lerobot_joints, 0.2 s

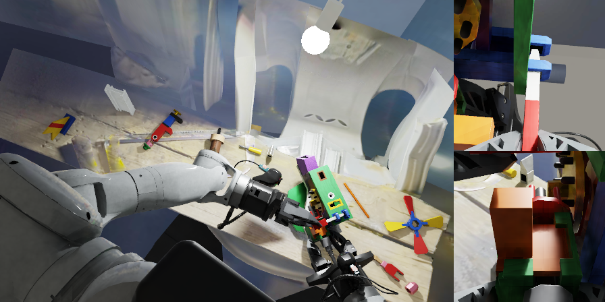R joints -102 -47 50 -89 18 -10 16, 285 -84 78, 47 72 -51, 84 -55 0, 36. L joints 87 -65 -47 -65 -83 40 -46, 285 -51 154, 20 -98 0, 9 1 100, 8. Camera 78 26 972, 27 19 -94, 59 -81 0
{"right_j1.pos": -101.9, "right_j2.pos": -46.7, "right_j3.pos": 50.4, "right_j4.pos": -89.4, "right_j5.pos": 17.9, "right_j6.pos": -10.0, "right_j7.pos": 16.2, "right_grip.pos": 46, "left_j1.pos": 86.7, "left_j2.pos": -65.1, "left_j3.pos": -46.9, "left_j4.pos": -64.7, "left_j5.pos": -83.4, "left_j6.pos": 40.0, "left_j7.pos": -46.5, "left_grip.pos": 10}

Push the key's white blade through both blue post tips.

{"right_j1.pos": -101.9, "right_j2.pos": -46.7, "right_j3.pos": 50.4, "right_j4.pos": -89.4, "right_j5.pos": 17.9, "right_j6.pos": -10.0, "right_j7.pos": 16.2, "right_grip.pos": 0, "left_j1.pos": 85.9, "left_j2.pos": -65.8, "left_j3.pos": -46.9, "left_j4.pos": -63.9, "left_j5.pos": -83.4, "left_j6.pos": 40.2, "left_j7.pos": -46.1, "left_grip.pos": 0}
